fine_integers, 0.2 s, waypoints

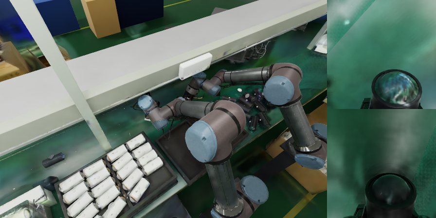R 624 215 20, -10 52 -85, -98 -17 0, 54. L 695 373 89, 38 -38 -85, 70 71 0, 54. Camera 48 709 1030, 52 -32 -79, -52 -85 0
62447,21460,1999,-20861,17518,6011,5442,69516,37343,8890,9927,24124,-2900,5437

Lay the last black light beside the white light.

62456,21169,4496,-20862,17525,6017,1403,69517,37343,8890,9929,24129,-2907,1364
